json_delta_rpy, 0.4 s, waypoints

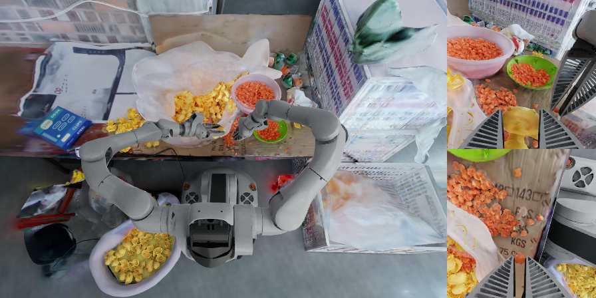R 516 -90 138, 8 39 -92, -97 -17 -15, 14. L 558 -8 156, 33 -78 -53, -84 -50 22, 51. Camera -143 -42 1268, 46 1 -89, 2 -100 0

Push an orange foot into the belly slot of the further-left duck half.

{"right": {"position": {"x": 16.1, "y": -38.6, "z": 56.8}, "rotation": {"roll": 12.1, "pitch": 4.3, "yaw": -11.6}, "grip": 0.08}, "left": {"position": {"x": -13.1, "y": -86.4, "z": -0.2}, "rotation": {"roll": -20.1, "pitch": -4.6, "yaw": -1.4}, "grip": 0.34}}
